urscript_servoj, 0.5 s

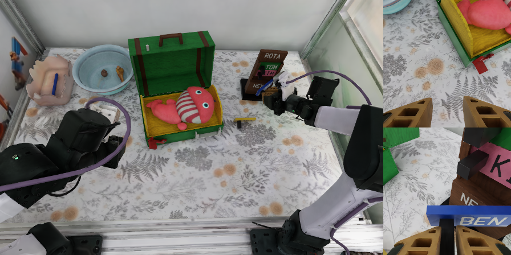R joints -16 108 56 11 -45 -36, 458 -313 92, 70 54 -47, 63 -77 6, 12. L joints -40 58 49 -43 -17 -19, 242 164 182, 62 -16 -77, -25 -97 0, 27. Camera -5 1 702, 48 -7 -88, -4 -100 6
servoj([-0.2775, 1.8780, 0.9701, 0.1989, -0.7848, -0.6323]) # right
rq_move(223) # right
servoj([-0.6996, 1.0183, 0.8594, -0.7550, -0.2980, -0.3372]) # left
rq_move(182) # left

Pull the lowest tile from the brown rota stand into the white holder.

servoj([-0.2782, 1.8137, 0.8934, 0.1419, -0.8460, -0.6519]) # right
rq_move(255) # right
